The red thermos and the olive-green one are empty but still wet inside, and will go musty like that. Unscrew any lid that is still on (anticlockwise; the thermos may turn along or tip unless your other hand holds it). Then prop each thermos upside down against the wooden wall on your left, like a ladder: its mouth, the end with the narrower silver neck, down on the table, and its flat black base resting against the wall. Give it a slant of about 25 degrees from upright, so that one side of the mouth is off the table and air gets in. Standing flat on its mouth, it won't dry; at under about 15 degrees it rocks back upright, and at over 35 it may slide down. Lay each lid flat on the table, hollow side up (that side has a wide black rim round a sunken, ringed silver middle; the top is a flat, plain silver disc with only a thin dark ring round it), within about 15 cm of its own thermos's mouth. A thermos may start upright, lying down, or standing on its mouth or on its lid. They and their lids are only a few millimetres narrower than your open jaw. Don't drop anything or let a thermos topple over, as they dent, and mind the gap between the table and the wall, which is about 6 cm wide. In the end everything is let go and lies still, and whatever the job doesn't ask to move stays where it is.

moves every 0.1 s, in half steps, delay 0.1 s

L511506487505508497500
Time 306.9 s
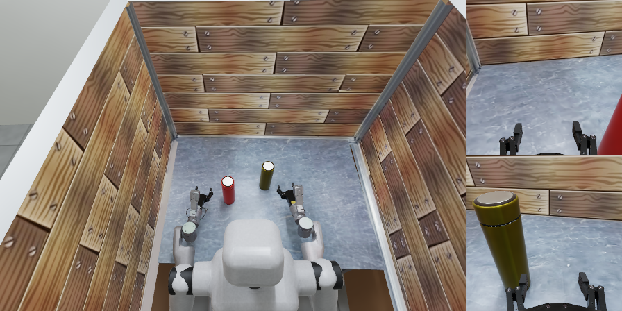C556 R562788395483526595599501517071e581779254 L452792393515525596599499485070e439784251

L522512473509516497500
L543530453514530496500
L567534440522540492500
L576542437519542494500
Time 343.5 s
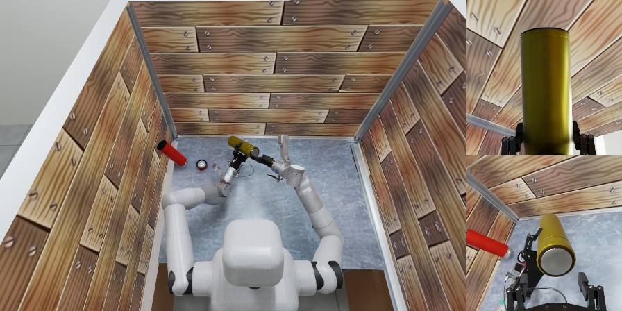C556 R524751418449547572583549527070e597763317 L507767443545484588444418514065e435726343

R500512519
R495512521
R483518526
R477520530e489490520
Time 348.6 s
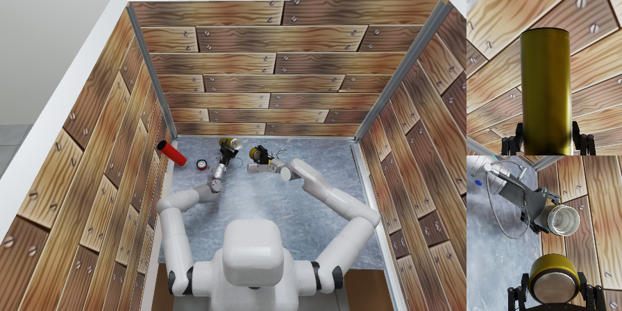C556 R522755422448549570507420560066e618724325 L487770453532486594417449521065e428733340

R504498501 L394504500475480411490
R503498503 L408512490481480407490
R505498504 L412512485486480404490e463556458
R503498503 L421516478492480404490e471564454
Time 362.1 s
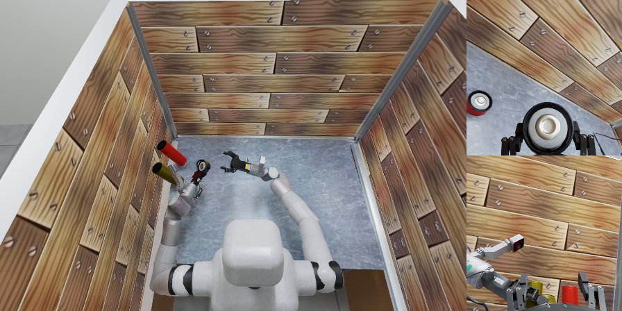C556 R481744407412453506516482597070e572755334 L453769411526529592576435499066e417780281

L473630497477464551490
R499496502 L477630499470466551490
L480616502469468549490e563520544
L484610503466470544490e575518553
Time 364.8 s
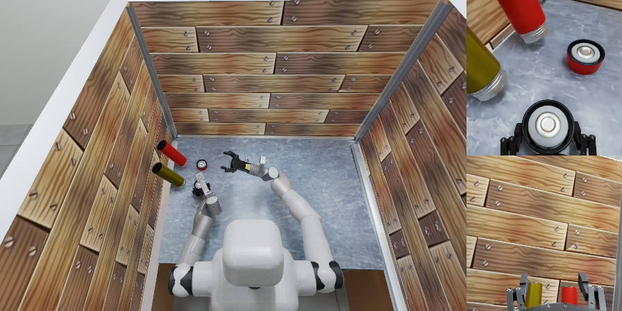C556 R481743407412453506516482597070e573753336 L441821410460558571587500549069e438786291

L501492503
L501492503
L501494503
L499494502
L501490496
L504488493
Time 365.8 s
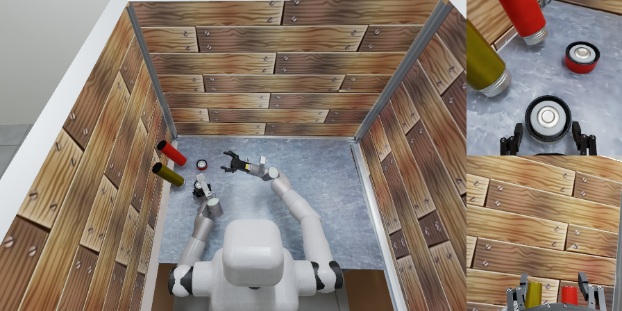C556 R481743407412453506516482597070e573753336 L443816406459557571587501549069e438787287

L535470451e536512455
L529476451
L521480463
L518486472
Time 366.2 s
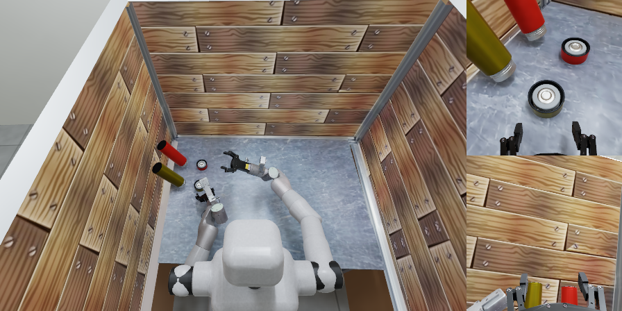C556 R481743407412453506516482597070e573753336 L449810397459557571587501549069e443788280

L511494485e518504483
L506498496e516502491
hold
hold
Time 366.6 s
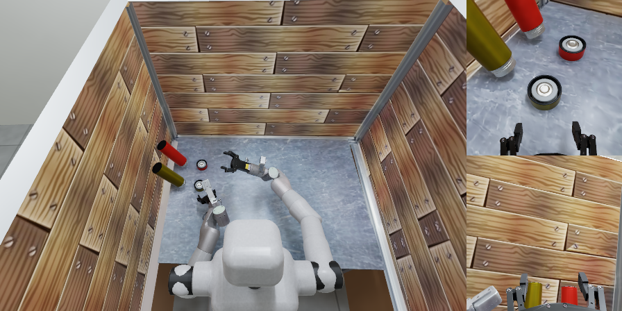C556 R481743407412453506516482597070e573753336 L451809394460557572587500549069e445789277

hold
hold
hold
hold
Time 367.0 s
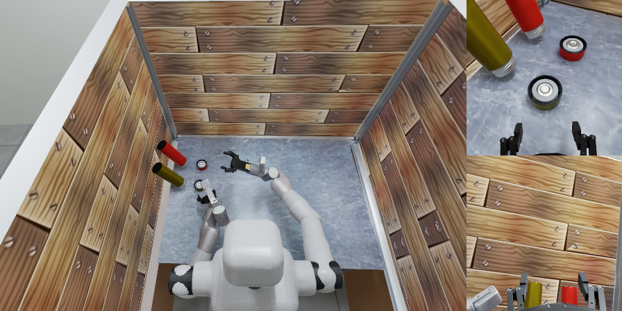C556 R481743407412453506516482597070e573753336 L451809394460557571587500549069e445789277

hold
hold
hold
hold
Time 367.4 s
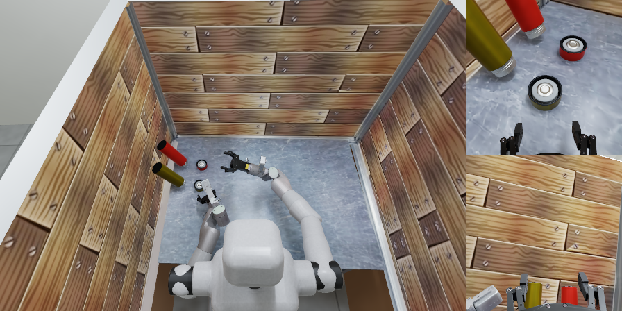C556 R481743407412453506516482597070e573753336 L451809394460557571587500549069e445789277

hold
hold
hold
hold
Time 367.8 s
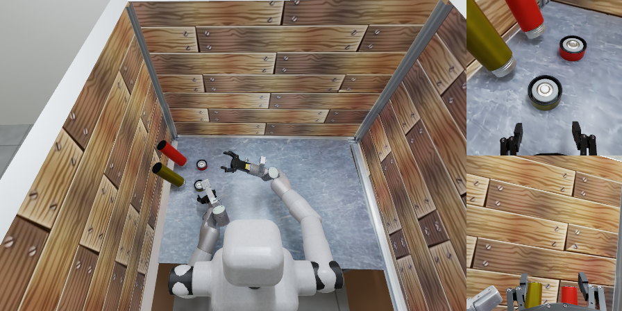C556 R481743407412453506516482597070e573753336 L451809394460557571587500549069e445789277

done
